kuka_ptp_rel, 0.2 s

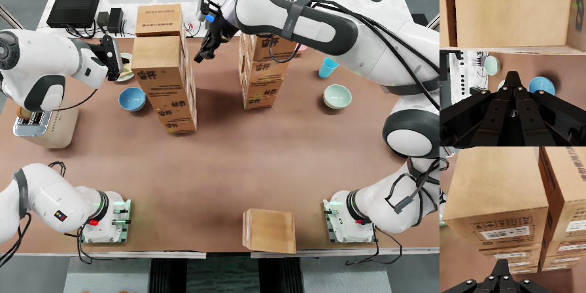R joints 38 19 9 -82 32 122 -52, 444 95 442, -10 61 -79, 99 -1 -13, 0. L joints -38 -46 12 -154 22 147 50, 432 342 446, 61 -23 -76, -79 -7 -61, 1. Camera -96 15 1025, 36 1 -93, 0 -100 -1

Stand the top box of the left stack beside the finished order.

R: PTP_REL {A1 1.09, A2 2.39, A3 0.01, A4 3.24, A5 -2.06, A6 0.29, A7 1.98}
L: PTP_REL {A1 -0.16, A2 1.33, A3 -0.76, A4 0.73, A5 -0.11, A6 0.74, A7 -1.06}
L: GRIP(0.0)
